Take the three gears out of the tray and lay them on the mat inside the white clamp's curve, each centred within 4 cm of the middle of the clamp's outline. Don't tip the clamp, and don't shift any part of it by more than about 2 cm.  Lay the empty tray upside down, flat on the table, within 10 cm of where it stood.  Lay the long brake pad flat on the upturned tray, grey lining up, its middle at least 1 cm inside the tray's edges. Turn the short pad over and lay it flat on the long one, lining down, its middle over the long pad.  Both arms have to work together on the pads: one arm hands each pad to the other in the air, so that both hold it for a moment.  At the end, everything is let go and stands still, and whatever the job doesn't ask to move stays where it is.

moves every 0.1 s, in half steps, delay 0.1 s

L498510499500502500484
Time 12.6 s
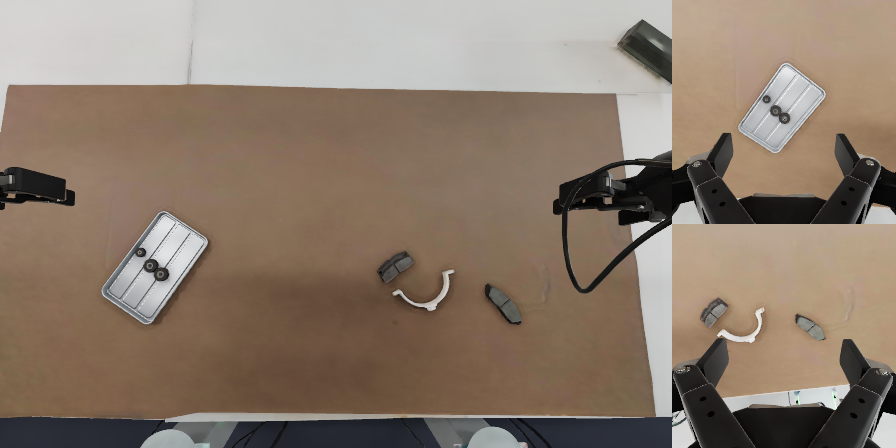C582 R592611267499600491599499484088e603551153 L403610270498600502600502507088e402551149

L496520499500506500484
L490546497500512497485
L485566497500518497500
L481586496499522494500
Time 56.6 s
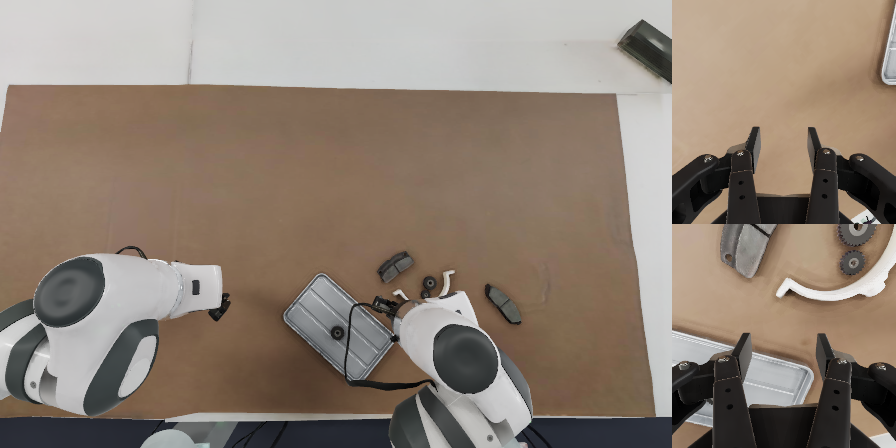C582 R537677224499600500591502458054e595549140 L444669235507599493576490435045e404549139

R402498462496506499500
R401508463496506499500
R400516465494506498500
R399528469494506498500
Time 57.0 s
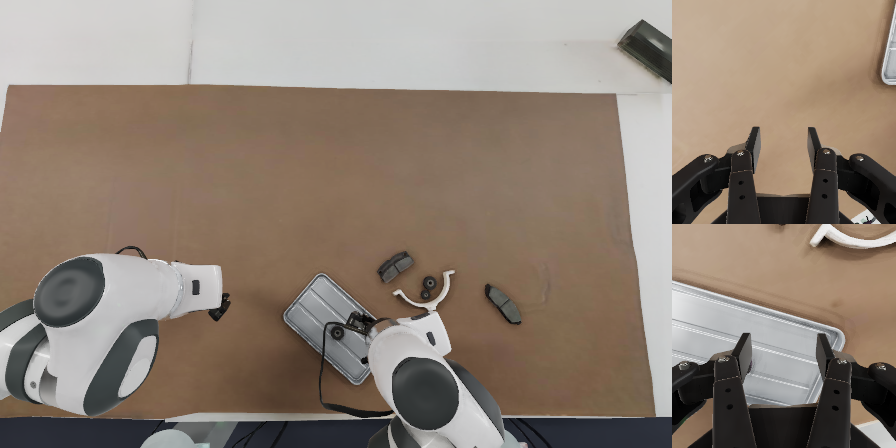C582 R525675217498600501591502458054e593549139 L444669235507599493576490435045e404549139

R403536475495506497500
R425534488495504497500
R435542498
R447544506
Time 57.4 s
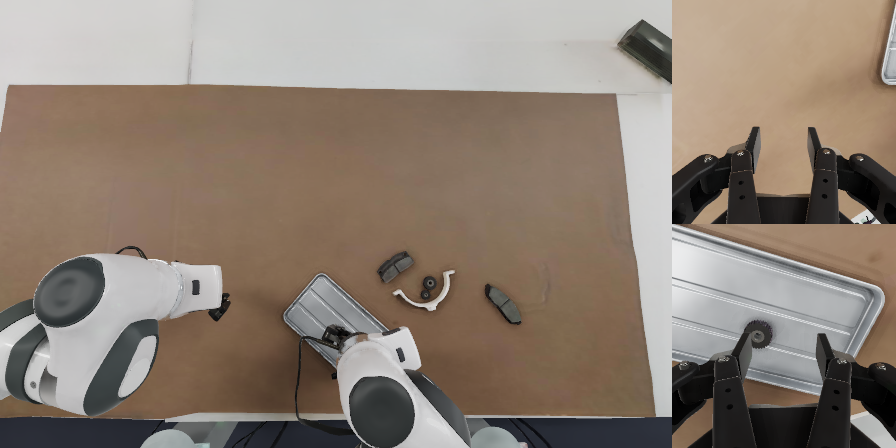C582 R514678210498600499590501457054e590550143 L444669235507599493576490435045e404549139

R451546507
R457538509
R461536509
R467534511
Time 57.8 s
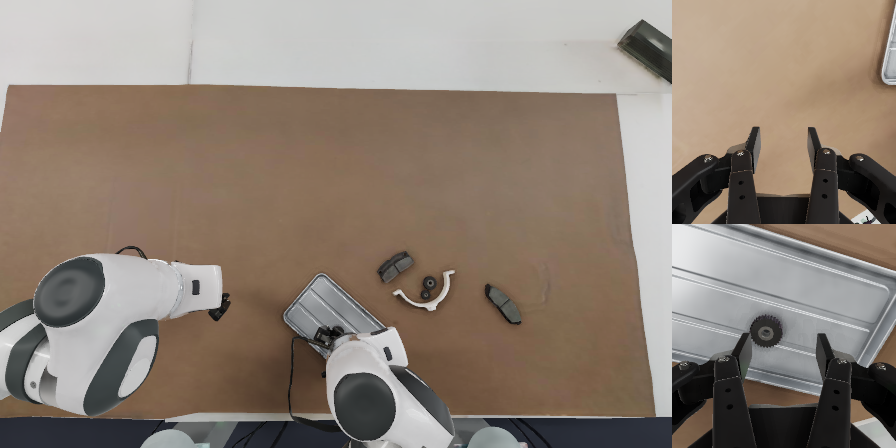C582 R510683209498600498590501457054e588551148 L444669235507599493576490435045e404549139

R469532512
R472532512
R473532513
R475532514
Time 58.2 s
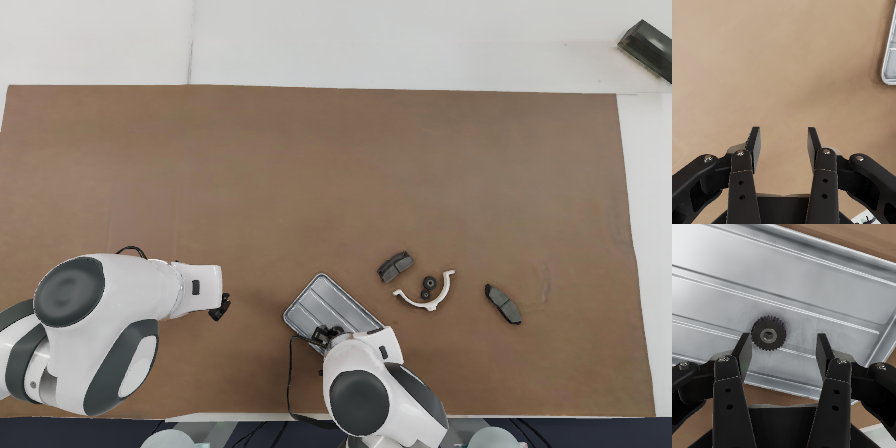C582 R510686209498600498590501457054e587552150 L444669235507599493576490435045e404549139

R475530514
R476526513
R478524514
R478520514
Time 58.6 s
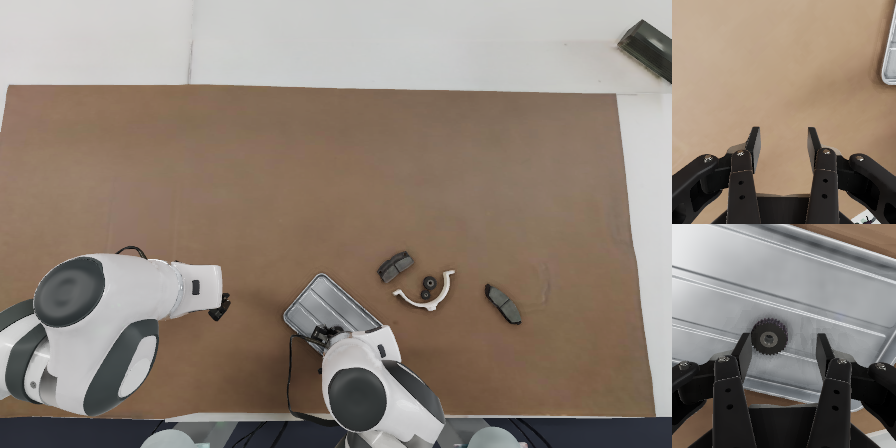C582 R509688209498600498590501457054e586553152 L444669235507599493576490435045e404549139

R478518514
R480516515
R480516515
R481516513
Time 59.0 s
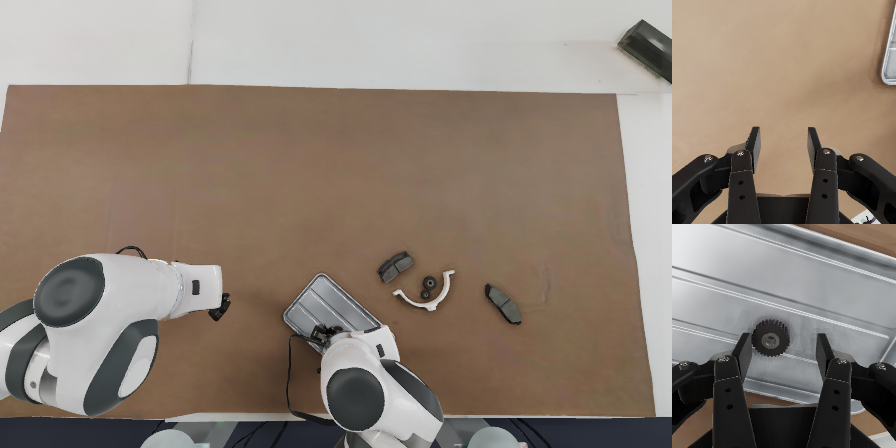C582 R509688209498600498590501457054e586553152 L444669235507599493576490435045e404549139

R483514513
R486512512
R487512511
R489512512
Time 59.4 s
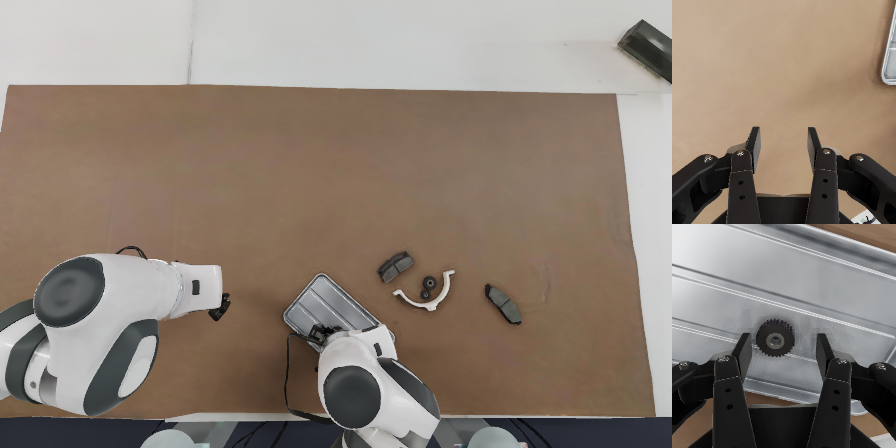C582 R508689209498600498590501457054e585553153 L444669235507599493576490435045e404549139

R489512512
R489512512
R489512512
R489512509
R490512507
R492508504
R495504504
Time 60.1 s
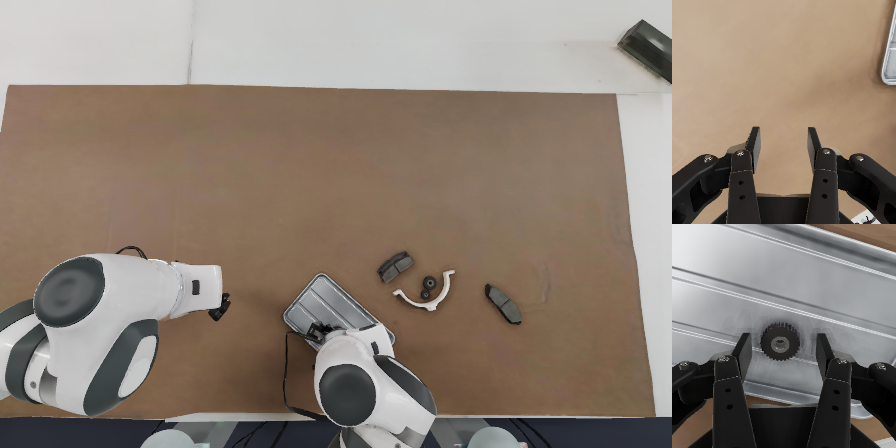C582 R507690210499600498590500456054e585554155 L444669235507599493576490435045e404549139

R497502505
R498500503
R498502503
hold
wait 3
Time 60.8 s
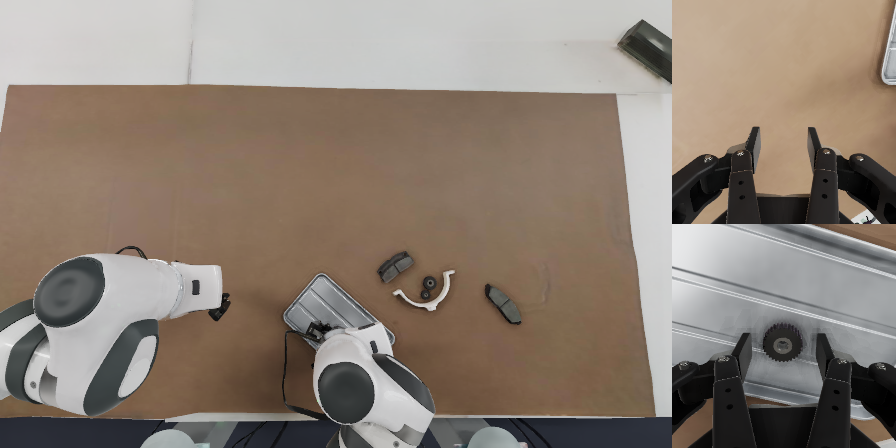C582 R507690210499600498590500456054e584554155 L444669235507599493576490435045e404549139

hold
hold
hold
hold
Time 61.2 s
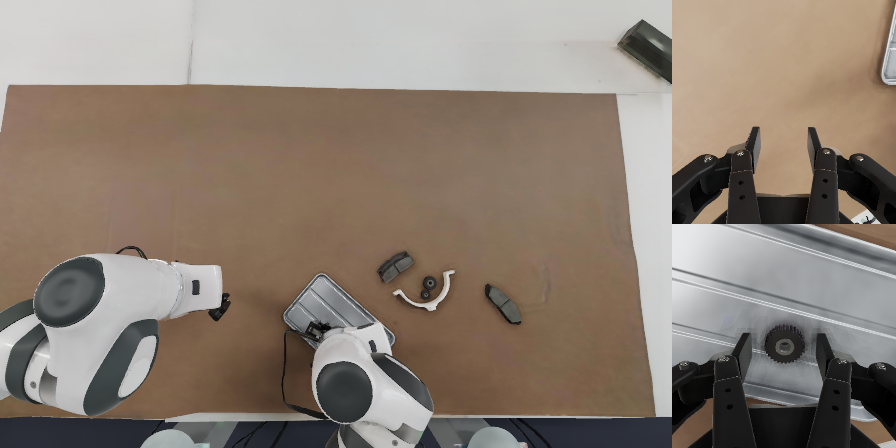C582 R506690210499600499590500456054e584554156 L444669235507599493576490435045e404549139

hold
hold
hold
R503498500500500500460
R503498500500500500460
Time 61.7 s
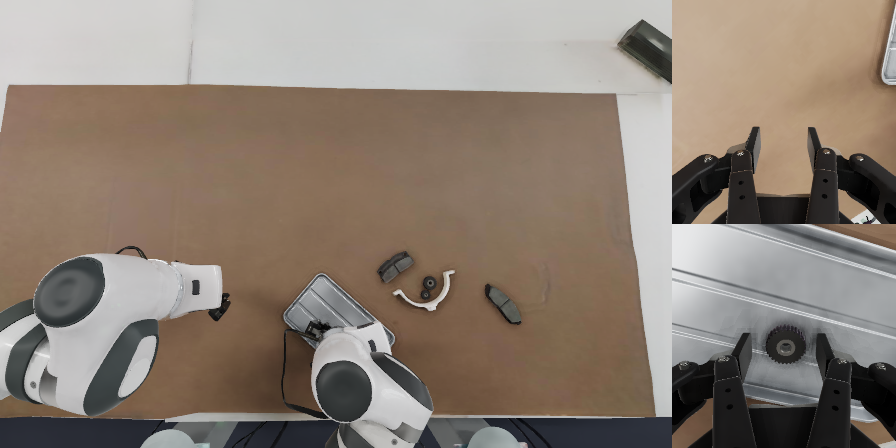C582 R506691210499600499590500456053e584554156 L444669235507599493576490435045e404549139

R503498500500500500460
R503498500500500500463
R503498500500500500469
R503498500500500500469
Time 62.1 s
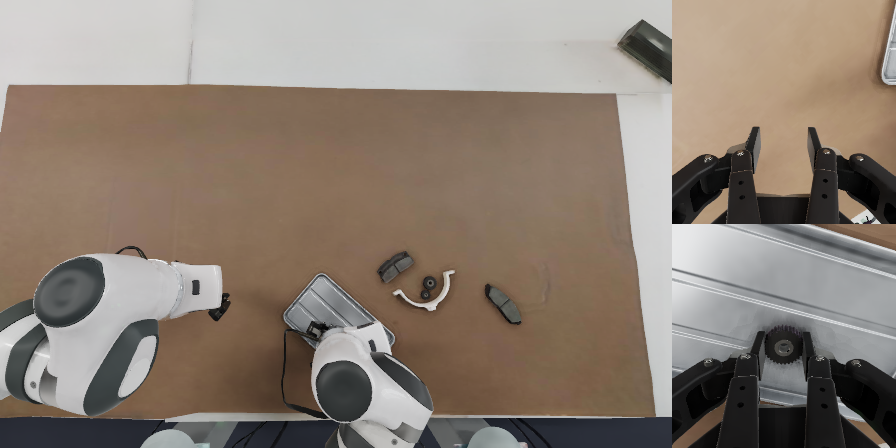C582 R506691210499600499590500456031e584554156 L444669235507599493576490435045e404549139

R503498500500500500469
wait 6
R503496500
R501492498
R504478501
R508466503
R517450507500492500490
R523438512500484500490
R533440516499470502490
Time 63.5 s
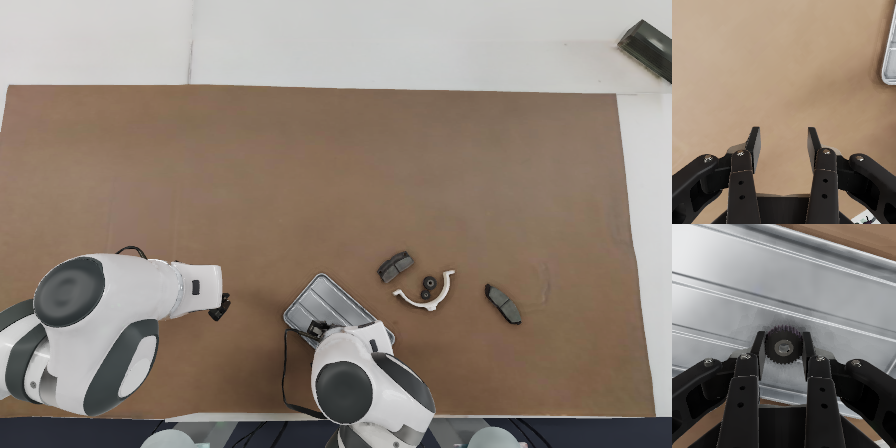C582 R507688212500600499590500457031e585554154 L444669235507599493576490435045e404549139

R537448517499458502490
R540460516498450503490
R542470513498446503490
R545478513498444503490
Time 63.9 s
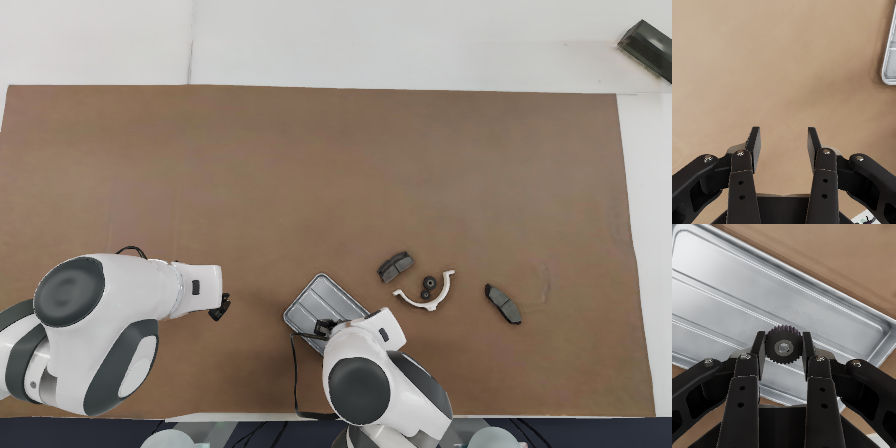C582 R512681216501600500597499476031e588552150 L444669235507599493576490435045e404549139

R547482509496444502490
R549484508496444502490
R549484508498444503490
R549486508498444503490
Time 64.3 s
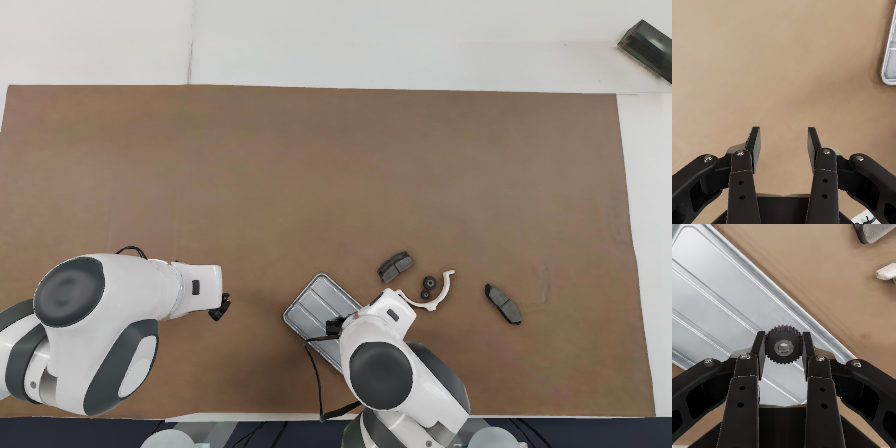C582 R518679220501600499600499505031e590551149 L444669235507599493576490435045e404549139

R549486508498444503490
R549486508498444503490
R549488508498444503490
R549488508498444503490
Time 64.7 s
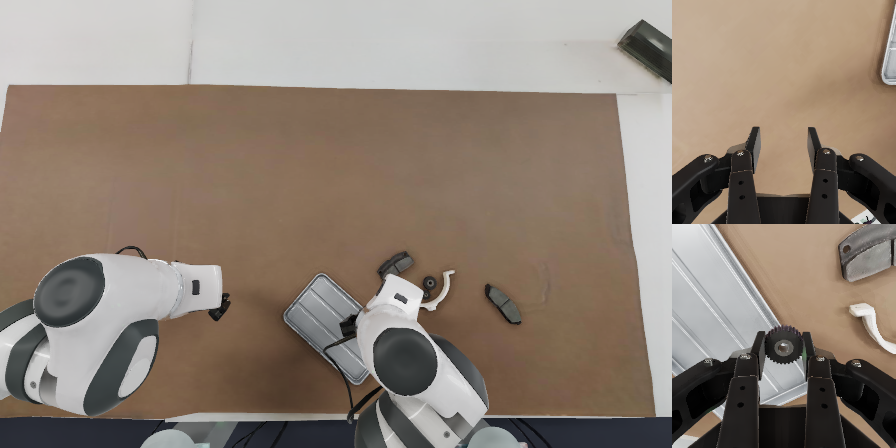C582 R524678224501600499594499534031e591550148 L444669235507599493576490435045e404549139

R549490508498444503490
R547492507498444503490 L513498499
R547492507498444503490 L527496497
R547494507498444503490 L552498496
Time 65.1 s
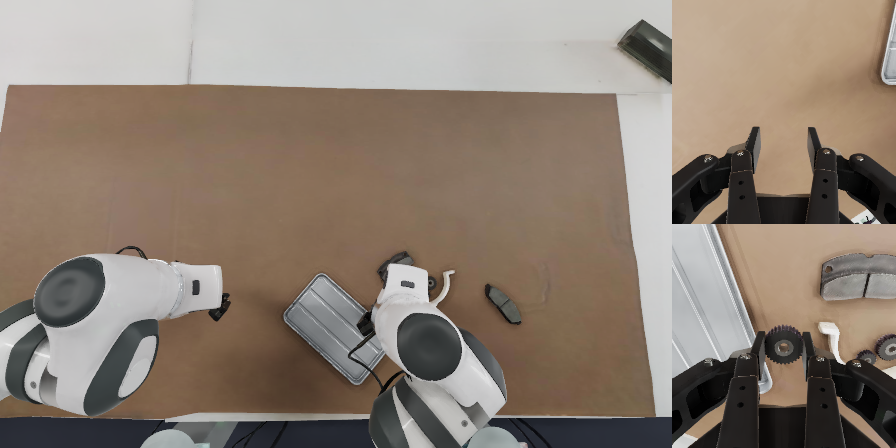C582 R531677228502600499580499559031e593550147 L444669235507599493575490435045e404549139

R547494507498444503490 L577498496
R544496507498444503490 L597502495
R544498507499444504490 L607506498
R544500507499444504490 L610514500
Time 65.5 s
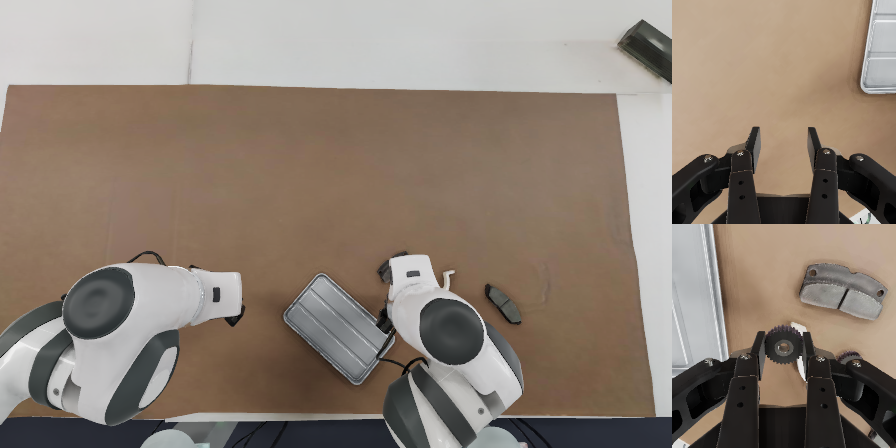C582 R538677232503600499560499580031e594550147 L453669232506600494575491434045e406549139

R543502509499444504490 L610522505
R542506510499444504490 L610528505495496497500
R542510513500444507490 L609534506495496497500
R540524514501452506490 L607540505495496497500
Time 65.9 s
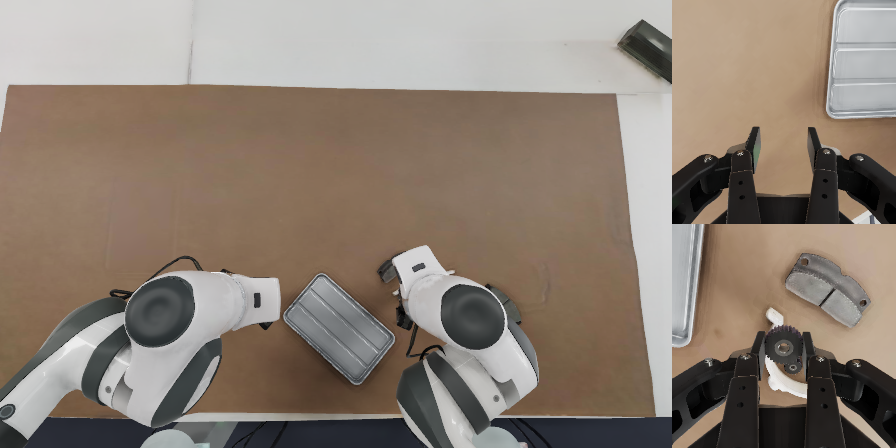C582 R545678235504600499532500595031e595550148 L468672231506600494575492434045e410550144

R537536514501462506490 L604546503495496497500
R524532507501476506490 L578536504495496497500
R515540503499484504490 L564540507
R508544503499490504490 L553540508
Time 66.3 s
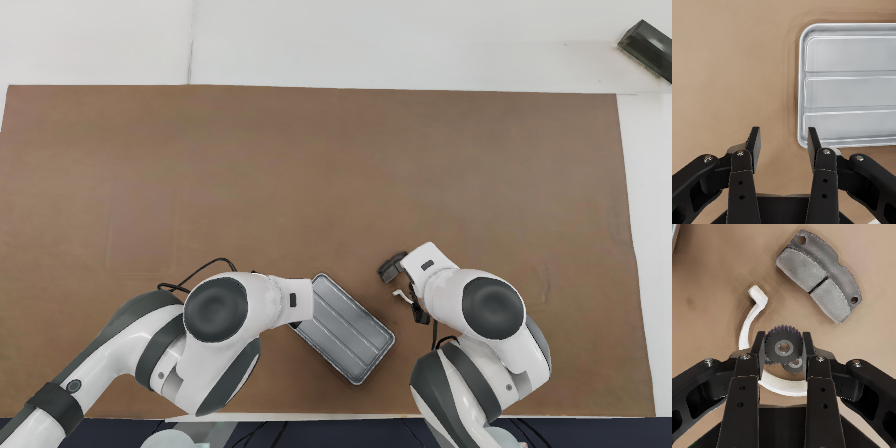C582 R550681237503600500519500598031e596550149 L478677230507600494575491434045e414552150

R505546503499492504490 L550540506
R504544501499494504490 L545540505
R506538499500494503490 L538538505
R507532497500494503490 L530534507
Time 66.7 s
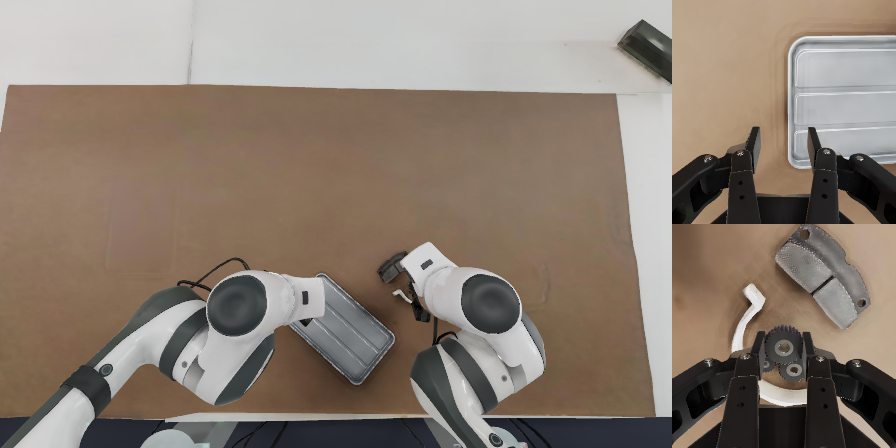C582 R551685237502600499517501599031e595551152 L483682230507600493575490435045e417554154

R507524497500494503490 L526528509
R511520495 L521522508
R515518493 L521520508
R516518492 L520520507
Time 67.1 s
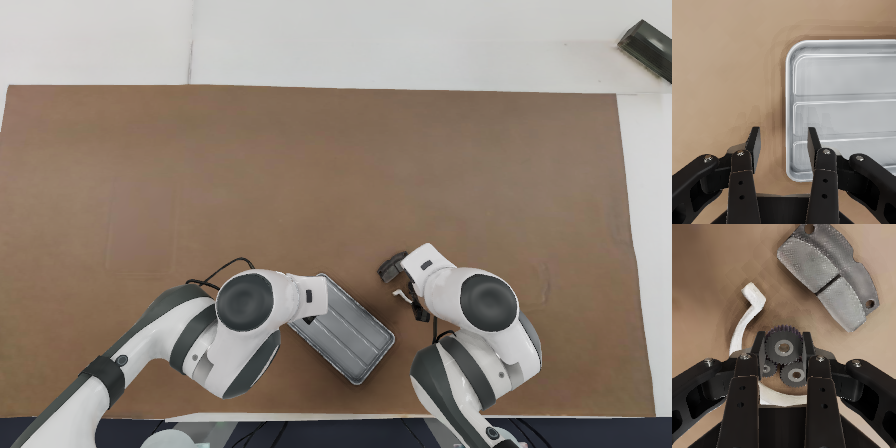C582 R552688237502600499517501599031e595551153 L484686230507599493575490435045e418555157

R515516489 L520520507
R514514490 L520518507
R510510493 L518514506
R509508494 L518510506
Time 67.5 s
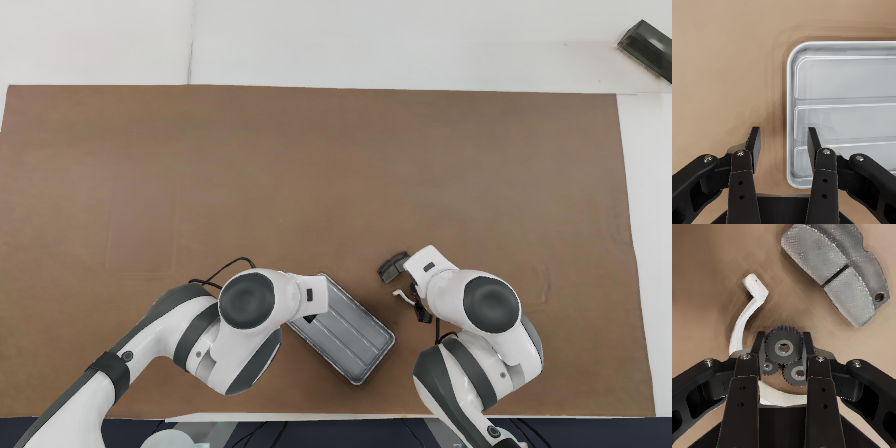C582 R553690236502600498516501599031e595551153 L484688230508599493575489435045e419555158

R506506495 L518506506
R505504496 L518506506
R505504496 L518506506
R505504496 L517506504
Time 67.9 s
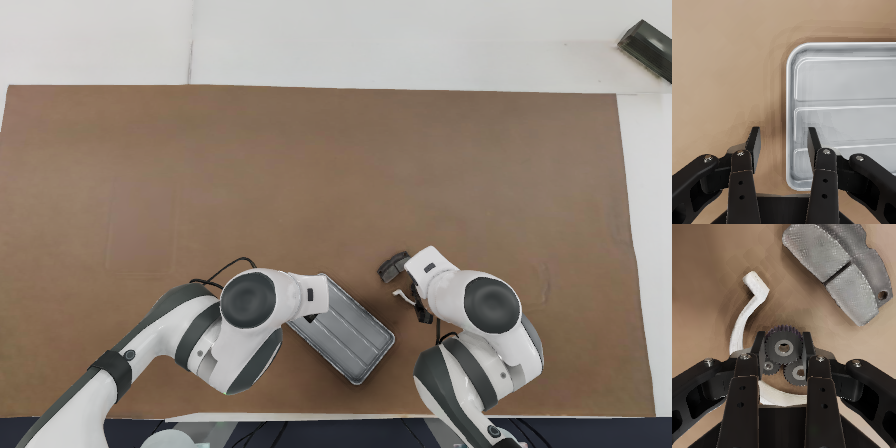C582 R554690236502600498516501599031e595551153 L484689230508599493575489435045e419556159

R505504496 L514506505
R505504496 L513504507
R503502495 L511504505
R501500496 L507502505
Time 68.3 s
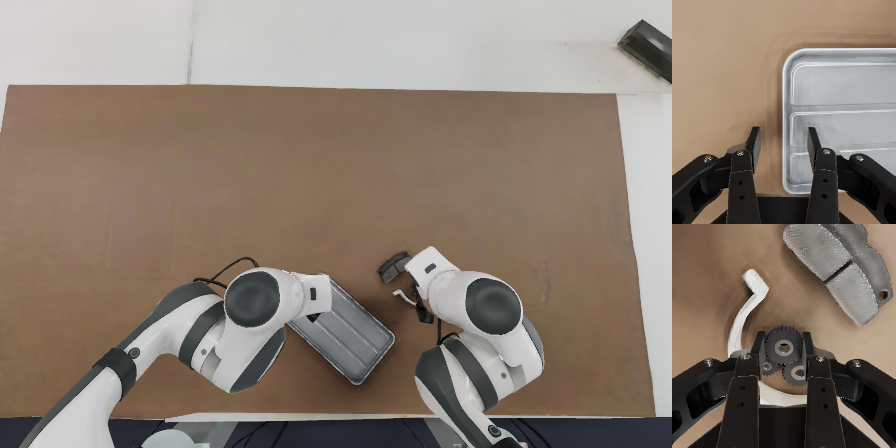C582 R554690236502600499515501599031e595551153 L486689231508599492576489435045e420556159

R500498497
R498496496
R498496496
R498496496
R498496496
R498496496
R498496496
R498496496
R498496496
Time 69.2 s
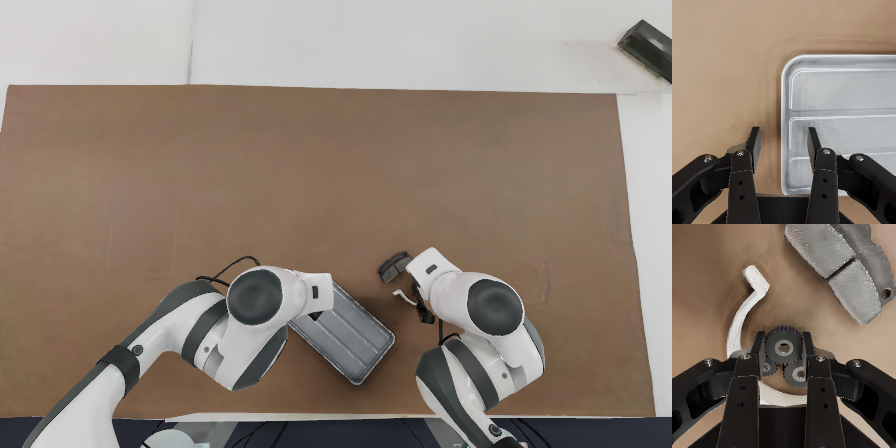C582 R555691236502600499514501599031e596551153 L487689231508599492576489436045e420556160

R497496498
R498496499
hold
hold
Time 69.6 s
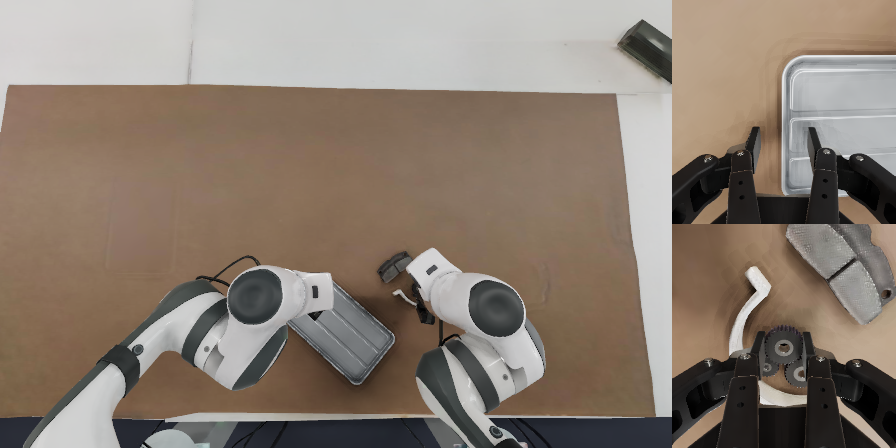C582 R554690235501600499514501599031e596551153 L486689231508599492576489436045e420556160

hold
hold
R498500499500500500514 L500500497500500500460
R498500499500500500509 L500500497500500500460
R498502499500500500509 L498500499500500500460
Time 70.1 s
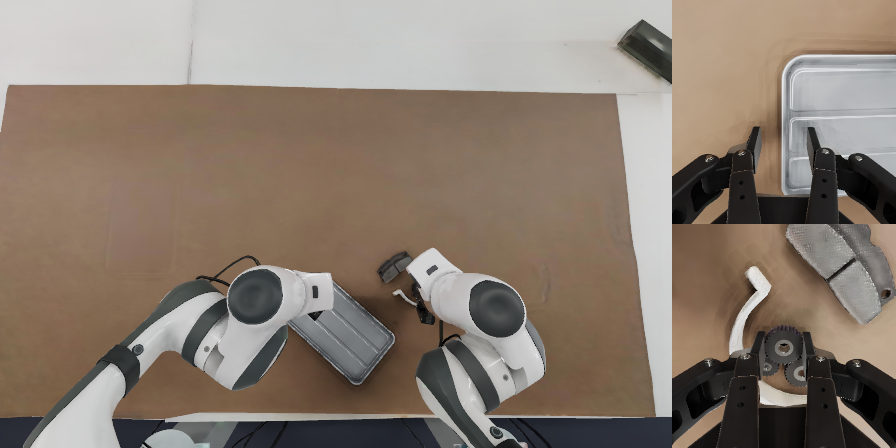C582 R554690235501600499514501599034e596551153 L486689231508599492576489436034e420556160

L498500499500500500475
R500494500 L498500499500500500492
R500488500
R500466500 L498498499
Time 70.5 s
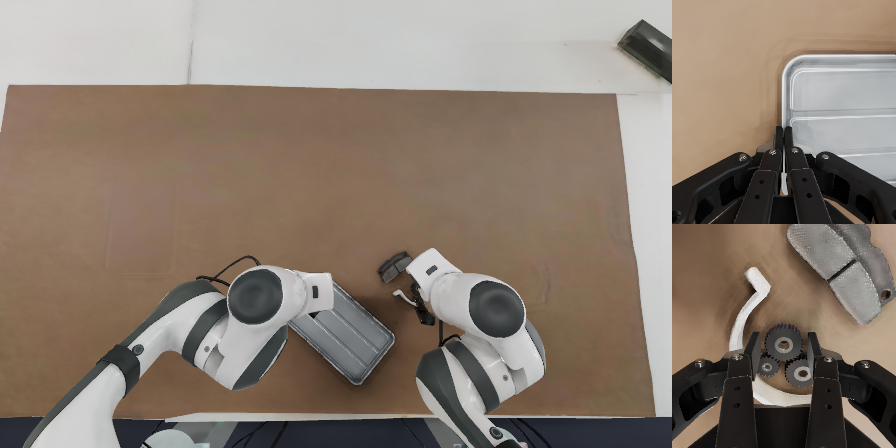C582 R554690235501600500514500599040e596551152 L486689231508599492576489436004e420556160

R501446498 L498496499
R502432497 L493484503
R502422497 L488474503
R501436498 L470456511503500502497
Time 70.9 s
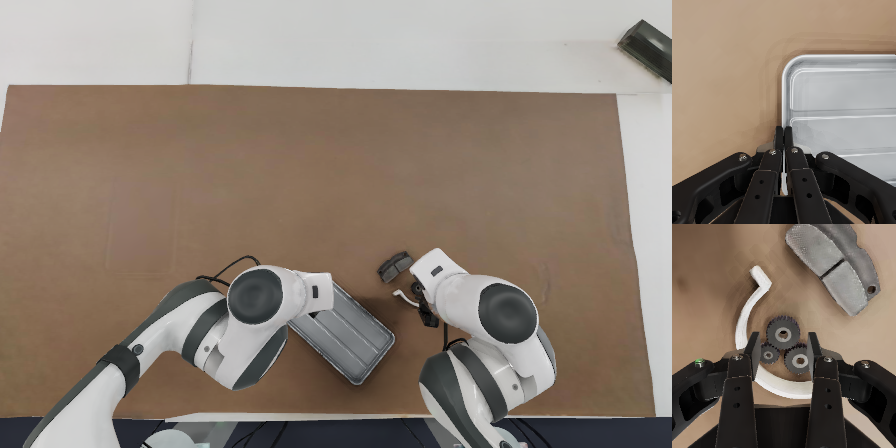C582 R554683235500600500514500599040e597550148 L486689231508599492576489436004e420556160

R499454502 L456438517507500505497
R498476503 L437422519510500510497
R495492504 L426412518513500512497
R495500504 L421408515517498514496
